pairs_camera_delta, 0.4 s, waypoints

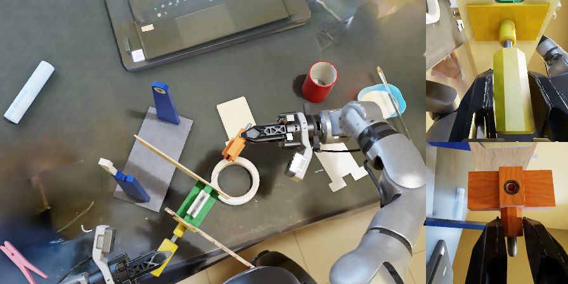R 58 -11 854, -99 10 -7, 5 -17 -98, 18. L -79 190 820, 91 -41 10, 5 -13 -99, 26. Camera 979, 0 -30 -95

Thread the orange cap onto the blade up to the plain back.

R: position x=-6 y=+7 z=-3 rotation rx=+0.8 ry=+0.2 rz=+0.3 grip=-18 | L: position x=+0 y=+0 z=+0 rotation rx=-0.1 ry=+0.1 rz=+0.0 grip=-26
